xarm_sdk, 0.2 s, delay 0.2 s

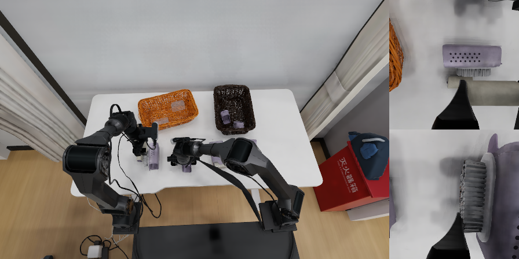R 231 82 41, 13 -1 -99, 2 -100 1, 66. L 261 252 152, -3 -15 -99, -100 -5 4, 62. Camera -148 47 1014, 50 -2 -87, -1 -100 1
right.set_servo_cartesian([231.0, 82.1, 41.0, 179.3, -7.3, 1.5])
right.set_gripper_position(559)
left.set_servo_cartesian([260.7, 252.0, 151.8, 177.9, -8.4, -86.6])
left.set_gripper_position(525)

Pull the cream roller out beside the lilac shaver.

right.set_servo_cartesian([231.4, 81.6, 34.5, 178.7, -8.1, 1.6])
right.set_gripper_position(211)
left.set_servo_cartesian([257.2, 254.8, 149.3, 178.5, -7.7, -88.2])
left.set_gripper_position(177)
